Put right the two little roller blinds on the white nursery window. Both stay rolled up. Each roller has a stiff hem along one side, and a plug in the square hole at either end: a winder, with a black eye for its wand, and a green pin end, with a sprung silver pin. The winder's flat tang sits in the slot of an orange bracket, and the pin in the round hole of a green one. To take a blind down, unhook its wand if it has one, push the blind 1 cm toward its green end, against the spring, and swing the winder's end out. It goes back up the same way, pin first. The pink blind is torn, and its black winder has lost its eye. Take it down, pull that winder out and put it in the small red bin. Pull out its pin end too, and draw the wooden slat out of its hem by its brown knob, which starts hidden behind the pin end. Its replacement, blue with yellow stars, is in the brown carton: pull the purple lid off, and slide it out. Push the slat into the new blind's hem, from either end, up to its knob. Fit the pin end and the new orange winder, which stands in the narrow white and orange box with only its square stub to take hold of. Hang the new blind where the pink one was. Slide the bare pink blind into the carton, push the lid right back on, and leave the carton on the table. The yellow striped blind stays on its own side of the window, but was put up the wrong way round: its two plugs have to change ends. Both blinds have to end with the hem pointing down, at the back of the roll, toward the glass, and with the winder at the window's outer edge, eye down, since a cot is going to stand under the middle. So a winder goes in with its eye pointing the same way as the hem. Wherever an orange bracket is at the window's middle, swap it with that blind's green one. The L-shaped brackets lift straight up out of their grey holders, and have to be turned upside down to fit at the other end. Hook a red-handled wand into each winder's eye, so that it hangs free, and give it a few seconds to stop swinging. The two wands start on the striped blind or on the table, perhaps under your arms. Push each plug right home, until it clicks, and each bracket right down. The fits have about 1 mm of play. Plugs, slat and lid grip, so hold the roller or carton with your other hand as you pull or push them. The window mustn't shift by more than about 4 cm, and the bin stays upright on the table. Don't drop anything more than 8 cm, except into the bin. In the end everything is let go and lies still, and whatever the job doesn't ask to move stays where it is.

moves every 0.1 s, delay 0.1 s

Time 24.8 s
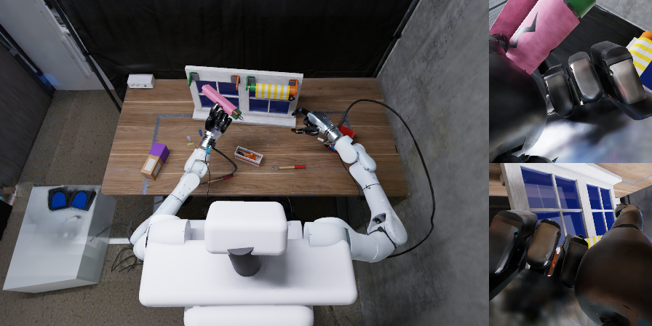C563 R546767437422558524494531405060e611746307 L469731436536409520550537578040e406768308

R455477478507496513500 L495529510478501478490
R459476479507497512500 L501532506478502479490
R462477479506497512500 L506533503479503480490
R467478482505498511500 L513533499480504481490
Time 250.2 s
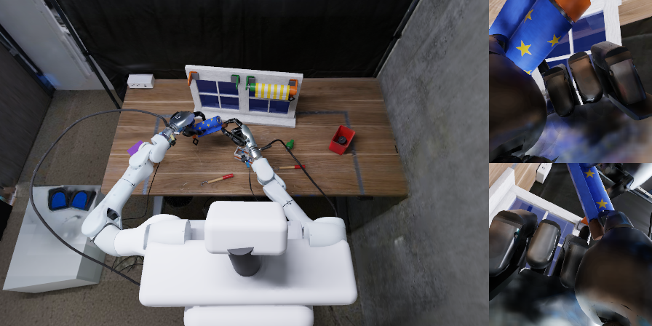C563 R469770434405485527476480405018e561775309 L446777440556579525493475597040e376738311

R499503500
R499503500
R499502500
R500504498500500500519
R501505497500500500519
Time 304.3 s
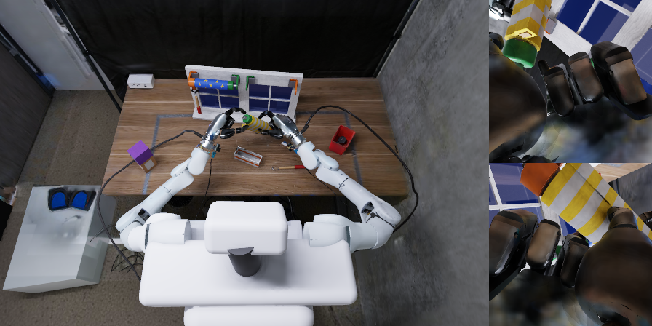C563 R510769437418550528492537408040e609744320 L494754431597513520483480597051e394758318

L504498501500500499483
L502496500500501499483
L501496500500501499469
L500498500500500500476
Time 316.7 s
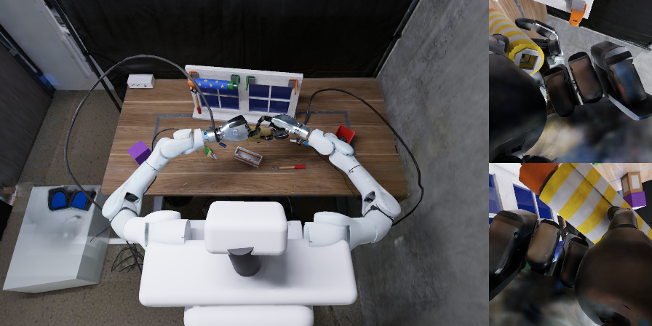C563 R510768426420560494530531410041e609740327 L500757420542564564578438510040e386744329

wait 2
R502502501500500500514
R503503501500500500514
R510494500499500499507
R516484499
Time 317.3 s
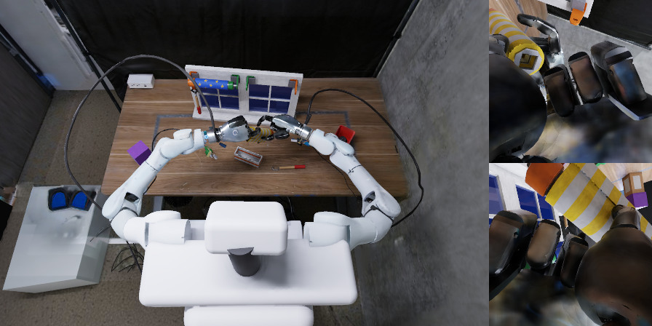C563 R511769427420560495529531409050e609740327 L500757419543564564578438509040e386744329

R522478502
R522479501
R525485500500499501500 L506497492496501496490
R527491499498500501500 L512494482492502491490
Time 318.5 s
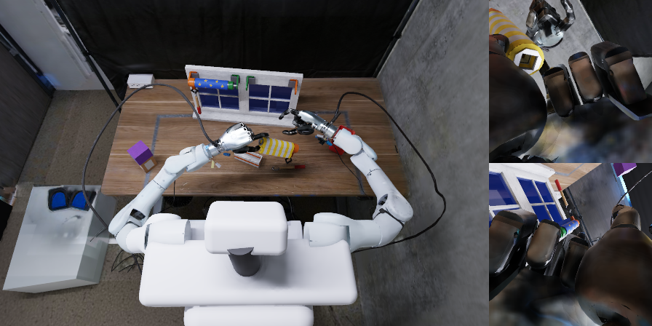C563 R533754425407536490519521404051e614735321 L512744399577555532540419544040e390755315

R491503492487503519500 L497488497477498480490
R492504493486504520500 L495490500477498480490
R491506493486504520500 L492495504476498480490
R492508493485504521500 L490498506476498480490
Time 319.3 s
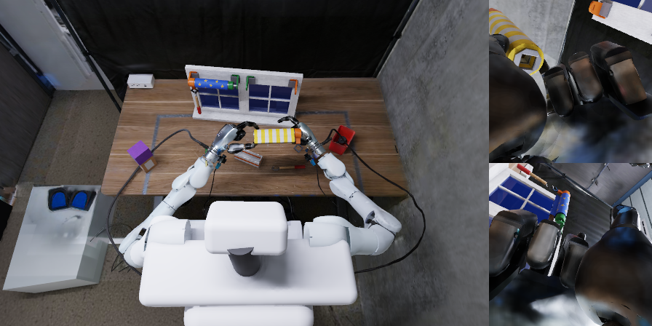C563 R530757423403476501502488401051e609747312 L505739403598515512495459591040e399765300

R495518492484505518500 L484519513476498482490
R493519492484505517500 L484522513477497482490
R490519492485504517500 L484526512477497482490
R488519492486503516500e487517483 L485528511477498482490
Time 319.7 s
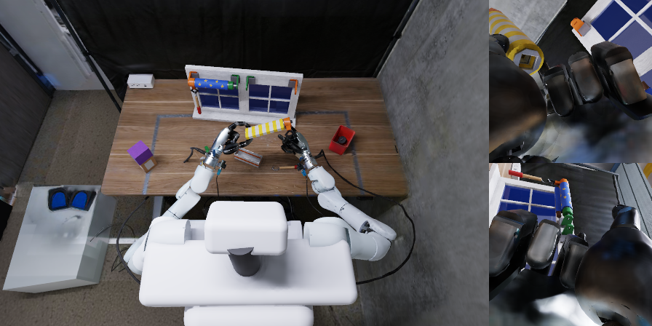C563 R530764421413454517500466406051e606753305 L498746409599492514485496599040e403768293

R483517493487503514500 L487530510478499483490
R481513494488503512500 L488531510479498484490
R475506495491502509500 L489531509481498485490
R470505495492501508500 L491530508482499485490
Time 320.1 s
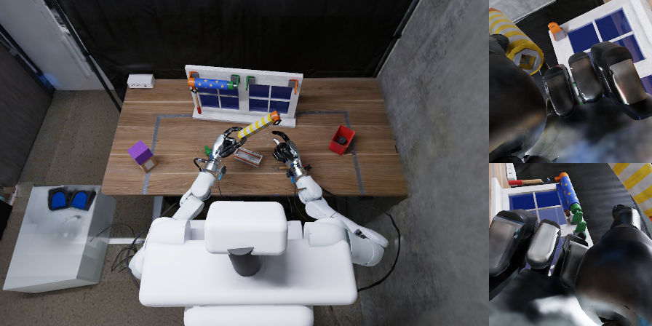C563 R523770420424443530503450413051e601759301 L492759414594473523486532594040e408770287

R467499497495500506500 L493527507484499486490
R466495498497499503500 L495525506486499487490
R471488502 L497517504491499491490
R475484504 L498510502496500496490
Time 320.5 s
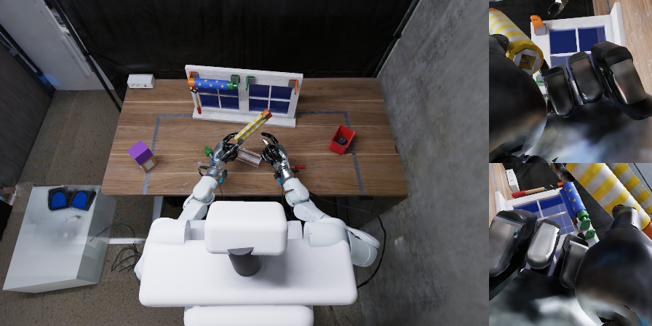C563 R512770420428441535505445417051e596763301 L489770417587462532493554584040e412771284

R485489503 L499502500
R493495500
R498499499 L499498500
R498500498 L500498500
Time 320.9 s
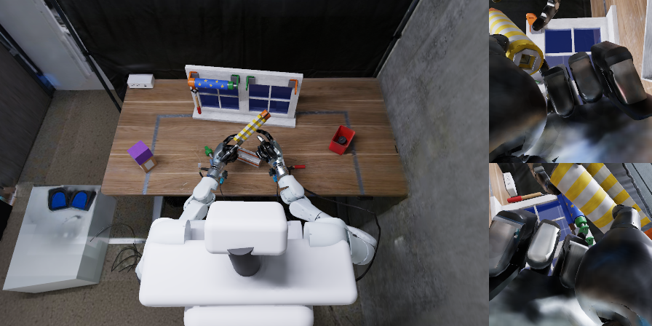C563 R507767421428440535505445417051e594764303 L489772418586461533495557582040e413771284

R498500498 L500498500
R499499499 L499498500
L499498500
hold
hold
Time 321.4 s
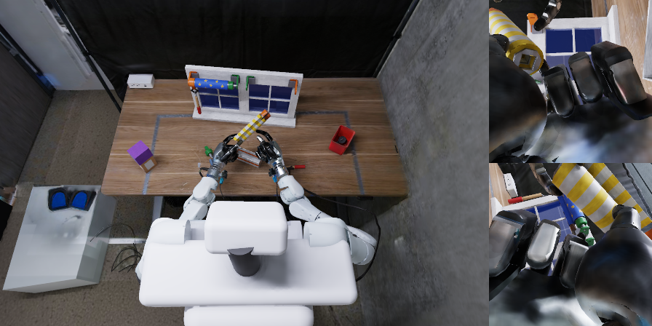C563 R507767421428440535506445417051e594764303 L489771418586461532495556583040e413771284

hold
R495495502499501501500
R490492505498502501500
R486490506499502502500
R486490506499502502500
R488492505
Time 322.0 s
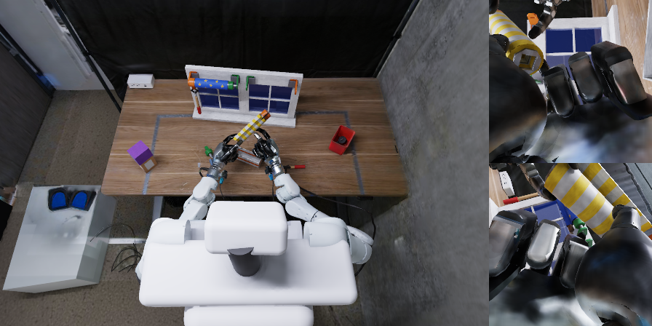C563 R503764423430439538504443418051e592765304 L489771418586460532495556583040e413771284

R490493504
R493495503
R495497502
R498498502500500499487
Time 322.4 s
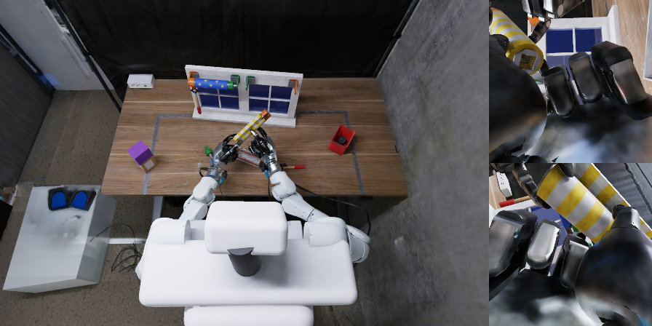C563 R500761424431439538504443418051e590766305 L489771418586460532495556583040e413771284

R500499502500500499487
R501499501500500500470
R501501501499500500476
R501501501499500500477
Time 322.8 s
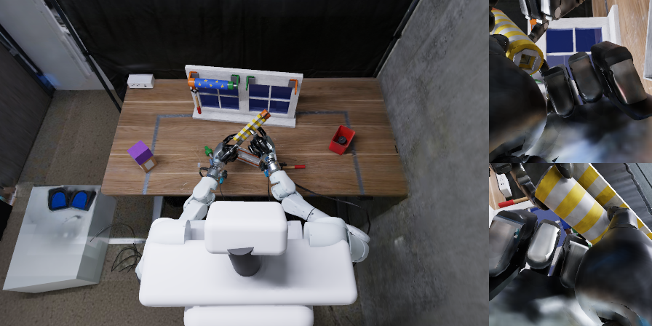C563 R499761425430439538504443418040e590766306 L489771418586460532495556583040e413771284

R501501501500500500477
R501501501500500500478
hold
hold
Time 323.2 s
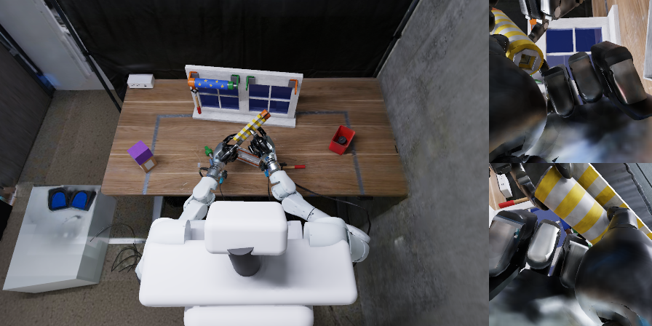C563 R499761425430439538505443418040e590766306 L489771418586460532495556583040e413771284

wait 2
L501500499499500500514
hold
L500500499500500499496
L500501500500500500490
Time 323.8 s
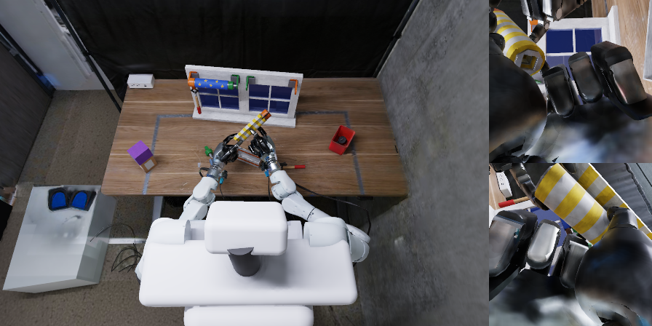C563 R500761425430439538505443418040e590766306 L489771417586460532495556582046e413771284

hold
hold
hold
hold
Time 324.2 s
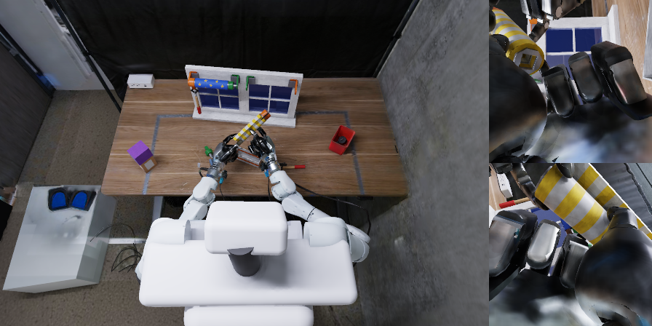C563 R499761425430439538505443418040e590766306 L489771418586460533495557582040e413771284

L502501499500500500514
L502502498500500500514
L490506495500500500507
L478510493
L471514492
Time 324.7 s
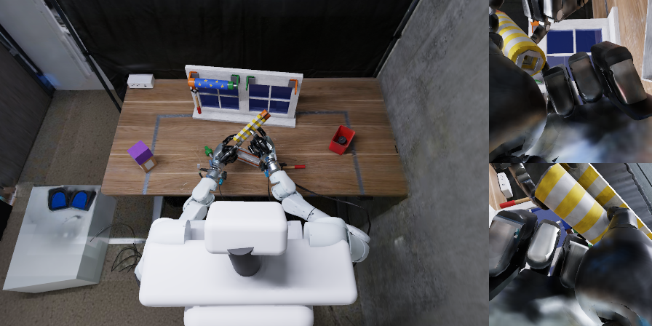C563 R499761425430440538505443418040e590766306 L487772416586460532496556583051e412771283

R501498501 L470515492
R510493500505499497490 L474512494501499501500
R522489500510498494490 L478509497502500502500
R532483501515496489490 L486492503508502507500
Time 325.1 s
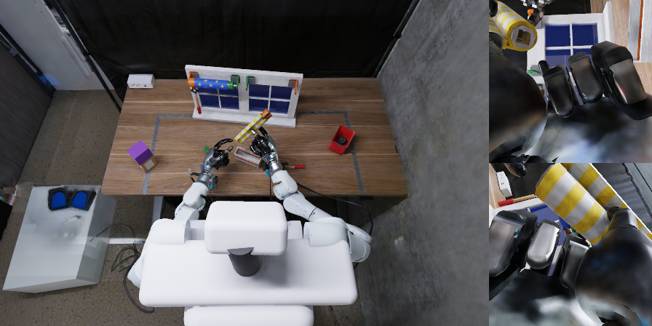C563 R502760425428440535504446416040e592764306 L478775412586460530496555584051e408768280

R533479498519495486490 L492478507514504511500
R525479496520494484490 L500462510521507514500
R514484493518493483490 L505458510524509517500
R505490491516493484490 L508458508525509518500
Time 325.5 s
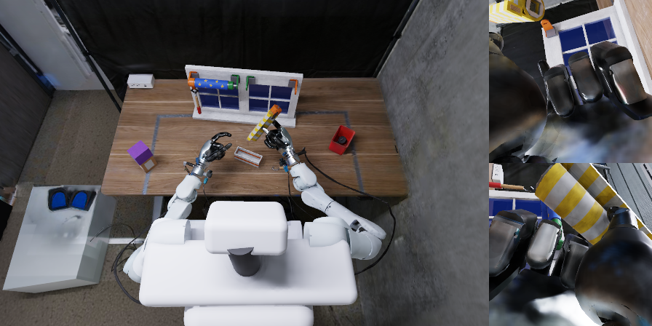C563 R513753423415450515502468405040e601757309 L478764413594469513497533594051e403767287

R501493492515493485490 L510461506525508518500
R499500492513493484490 L512467503524508518500
R500502494513494484490 L512470501524508519500
R499506494512494484490 L511477500523508520500
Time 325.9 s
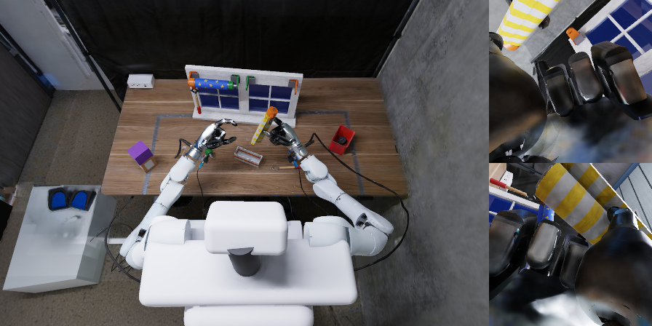C563 R513751419406467498507485401040e605752312 L483750414599491495505501600051e399765300

R499509494511494484490 L509480500523508520500
R501513495510494484490 L506487500523508521500
R501516496510494483490 L504490501522507521500
R502521497509494482490 L501496503521506522500
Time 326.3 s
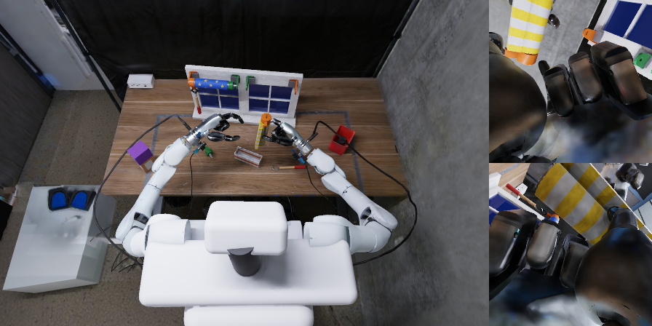C563 R513755416401494485515501401040e608747317 L488743412595529484525469592051e394758315

R502524497508493481490 L498500504521506523500
R501530499508493479490 L494505507520505523500
R499533502508494477490 L491509510520505523500
R493534507508496478490 L494512510515503517500
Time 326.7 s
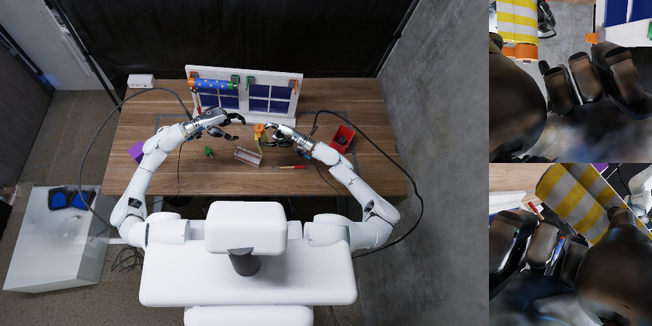C563 R513766415406526476526507404040e609743321 L488745412577563490546455576051e391751325

R488531510507497479490 L498512510510502512500
R489519508505498487490 L507516505505501506500
R493507504503499494490 L513515503
R497503501 L509510500
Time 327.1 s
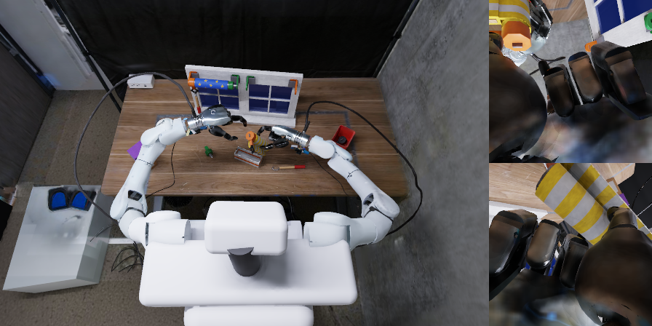C563 R510777418417550476532508406040e609741326 L489750415566575498556453568051e391748330

R498502500 L502503501
L499499503
L499499503
L499499503
L499499503
L499499502
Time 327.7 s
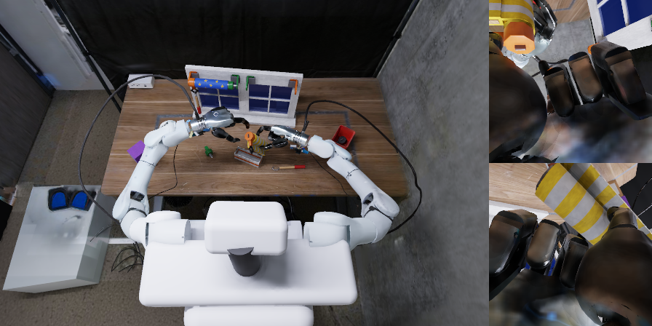C563 R509777418417551476532508406040e608741326 L491752414567574497556453568052e392750330

hold
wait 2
L505505501
L510510502499501501500
L513513501
